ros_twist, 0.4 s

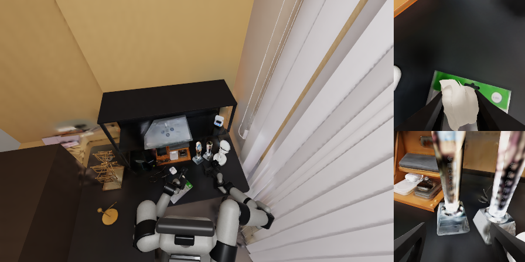R 503 -98 100, 80 57 -17, 58 -81 1, 68. L 384 68 55, 55 -28 -79, -47 -88 -1, 31. Camera -92 -29 1199, 63 2 -78, 5 -100 2

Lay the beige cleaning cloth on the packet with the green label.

right_twist: {linear: {x: 0.012, y: 0.021, z: -0.003}, angular: {x: 0.04, y: -0.04, z: 0.00}}
right_gripper: {position: 0.068}
left_twist: {linear: {x: -0.077, y: 0.050, z: -0.020}, angular: {x: -0.02, y: 0.00, z: -0.16}}
left_gripper: {position: 0.000}
